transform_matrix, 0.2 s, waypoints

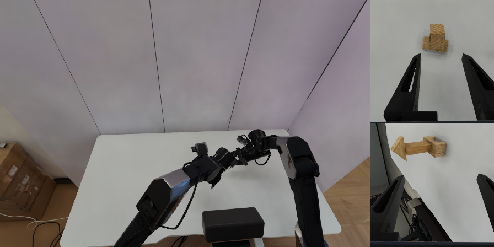R 434 -162 104, 6 85 -52, 8 -53 -85, 83. L 367 -13 183, 64 9 -76, 16 -99 1, 48. Camera -57 80 892, 69 -5 -72, -6 -100 0
right matrix: 0.995 0.081 0.062 0.434 -0.010 -0.526 0.851 -0.162 0.102 -0.847 -0.522 0.104; gripper: 0.083
left matrix: 0.749 0.157 0.644 0.367 0.126 -0.988 0.094 -0.013 0.651 0.011 -0.759 0.183; gripper: 0.048

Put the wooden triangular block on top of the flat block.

done
